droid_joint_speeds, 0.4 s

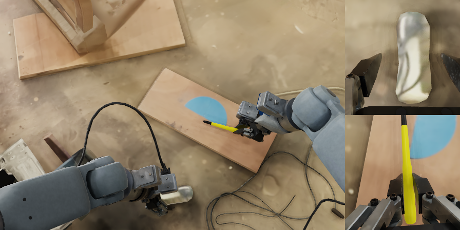R joints -32 70 -18 52 -8 -16 -50, 505 -78 45, 12 45 -88, 97 -25 0, 13. L joints 29 -46 58 -82 -25 18 19, 325 96 24, 10 -46 -88, -98 -22 0, 74. Camera 98 79 1196, 36 2 -93, 5 -100 0

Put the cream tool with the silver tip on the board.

[0.01, 0.04, -0.01, -0.12, 0.00, 0.07, 0.02, 0.66, 0.02, -0.04, 0.01, 0.08, 0.00, -0.05, -0.01, 0.67]
